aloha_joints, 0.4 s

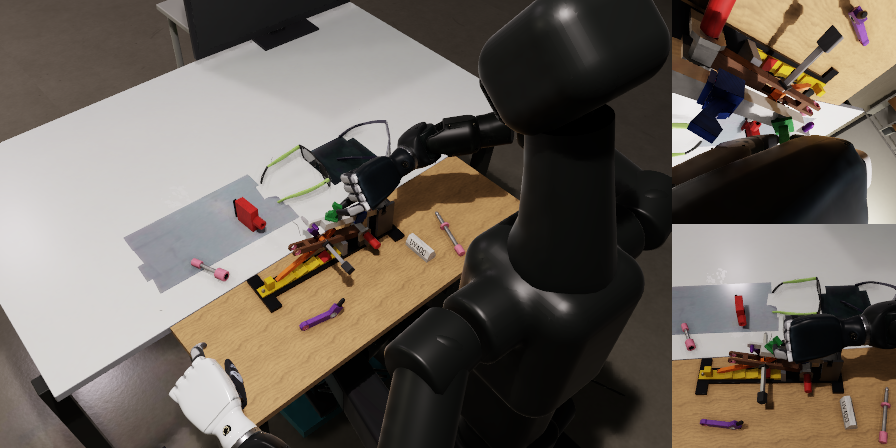R joints -68 -35 76 13 -78 -18 -43, 439 40 142, 31 62 -72, -64 70 33, 9, tips -30 92 168, -32 128 174, -33 99 117, -52 101 114, -69 103 109. L joints 37 46 22 -36 8 8 10, 277 397 164, 78 -39 -48, 62 45 64, 38, tips -8 83 174, -7 140 185, 6 98 122, 25 101 123, 44 103 122. Camera -267 552 1054, 55 -39 -74, -58 -81 0
[0.638, 0.796, 0.388, -0.636, 0.144, 0.132, 0.175, 0.39, -0.008, 0.083, 0.174, -0.007, 0.140, 0.185, 0.006, 0.098, 0.122, 0.025, 0.101, 0.123, 0.044, 0.103, 0.122, -1.190, -0.604, 1.328, 0.226, -1.369, -0.312, -0.749, 0.09, -0.030, 0.092, 0.168, -0.032, 0.128, 0.174, -0.033, 0.099, 0.117, -0.052, 0.101, 0.114, -0.069, 0.103, 0.109]

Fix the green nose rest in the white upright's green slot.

[0.638, 0.796, 0.388, -0.636, 0.144, 0.132, 0.175, 0.43, -0.008, 0.083, 0.174, -0.007, 0.140, 0.185, 0.006, 0.098, 0.122, 0.025, 0.101, 0.123, 0.044, 0.103, 0.122, -1.307, -0.540, 1.510, 0.454, -1.412, -0.272, -1.084, 0.00, -0.030, 0.091, 0.168, -0.032, 0.128, 0.174, -0.033, 0.099, 0.117, -0.052, 0.101, 0.114, -0.069, 0.103, 0.109]
